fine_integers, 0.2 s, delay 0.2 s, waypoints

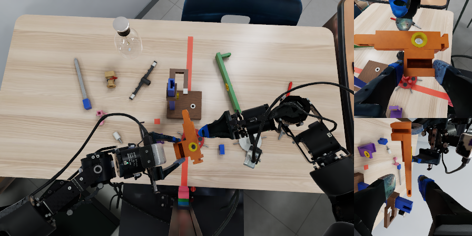R 227 -41 226, -23 90 -38, -14 35 93, 31. L 187 12 201, 28 -89 -37, -96 -28 -6, 40. Camera 143 19 762, 22 1 -98, 6 -100 0
22657,-4084,22631,3827,-24862,-16859,3146,18672,1177,20061,17173,-13391,12192,3978

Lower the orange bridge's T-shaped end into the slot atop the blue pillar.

22415,-3817,22524,3716,-24714,-16974,2969,18617,1174,20044,17340,-13458,12145,0
